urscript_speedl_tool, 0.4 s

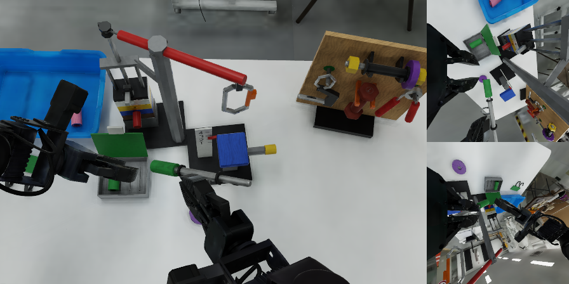R -44 739 183, -50 40 77, 19 -82 54, 9. L -177 815 228, 54 84 9, 76 -44 -47, 37. Camera 1012, 0 94 33, 100 0 0

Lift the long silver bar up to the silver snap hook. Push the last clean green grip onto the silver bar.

speedl(in_tool([-0.021, 0.063, -0.112, -0.28, 0.34, 1.83]), a=5) # right
rq_move(250) # right
speedl(in_tool([-0.059, -0.171, 0.085, 1.14, 0.07, -0.50]), a=5) # left
rq_move(170) # left
